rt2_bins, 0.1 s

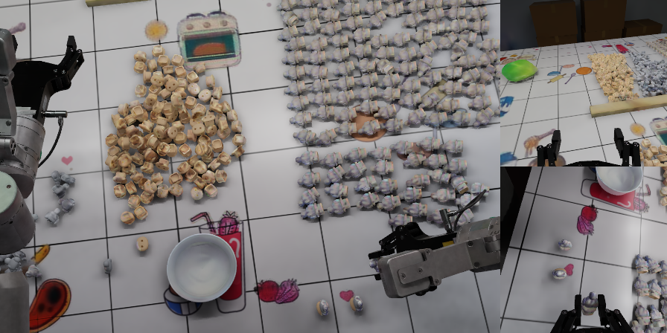R 238 -165 55, 7 57 -82, 97 14 18, 21. L 563 247 148, 95 -11 -29, -12 -99 -4, 70. Camera 126 27 874, 31 -4 -95, -13 -99 0

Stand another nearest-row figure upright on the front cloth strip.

0 123 127 127 143 128 128 198 128 128 128 128 128 128 0
